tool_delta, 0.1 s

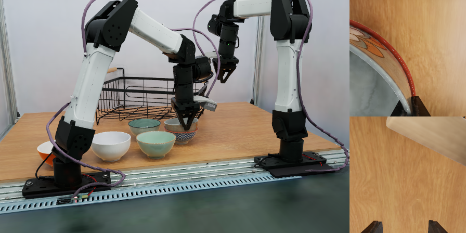R 172 172 1157, -9 97 22, -23 -23 94, 32. L 38 298 962, 8 99 7, 25 4 -97, 3. Camera 371, 0 26 96, 100 0 0

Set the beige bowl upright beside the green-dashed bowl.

R500500500500500500501 L499498455499500499497
